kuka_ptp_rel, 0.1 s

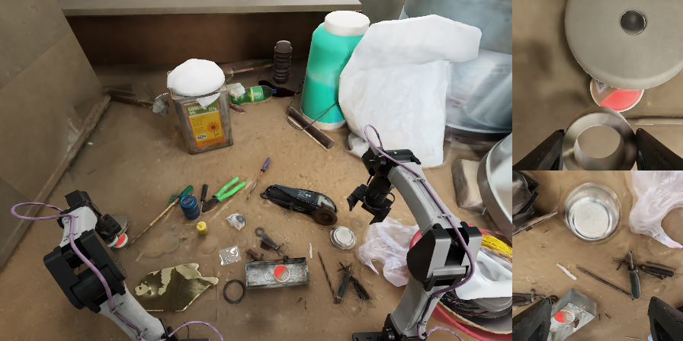R joints 2 110 107 -91 -5 48, 340 -282 201, -8 8 -99, -71 -70 0, 65. L joints 38 115 88 -48 -4 -13, 338 589 93, 16 20 -97, 78 -62 0, 46. Camera -61 72 916, 64 -2 -77, -3 -100 -1

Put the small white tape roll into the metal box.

R: GRIP(64.5)
L: PTP_REL {A1 -1.20, A2 -2.20, A3 -3.12, A4 0.61, A5 0.18, A6 -0.15}
L: GRIP(39.9)
